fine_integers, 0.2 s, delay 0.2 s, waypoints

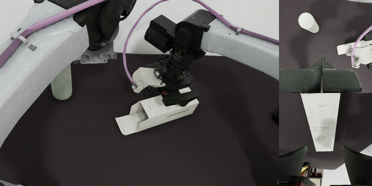R 309 -59 110, 0 2 -100, 96 29 0, 87. L 279 189 274, 65 7 -76, 10 -99 -1, 0. Camera -119 194 687, 58 -20 -79, -11 -98 17
30940,-5932,11038,-18670,-25096,-197,8677,27898,18872,27417,-29012,-1479,-10817,0

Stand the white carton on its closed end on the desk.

31124,-5788,10463,-18615,-25364,146,8700,27930,18856,27318,-28975,-1391,-10763,0
